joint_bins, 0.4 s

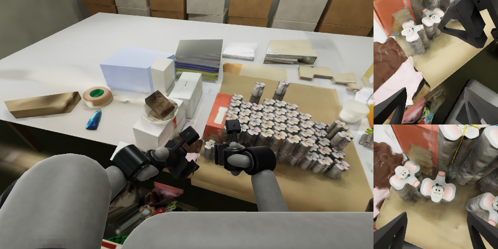R joints 28 5 -20 -138 3 70 19, 454 -83 95, 65 4 -76, 6 -100 0, 68. L joints 15 52 -19 -147 12 51 -23, 402 52 122, 39 -59 -70, -83 -56 1, 67. Torso joints 680. Base. Camera 63 60 645, 69 1 -72, 0 -100 -1

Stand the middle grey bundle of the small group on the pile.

126 112 136 171 94 98 97 192 121 134 123 129 139 124 137 192 128 128 128 128
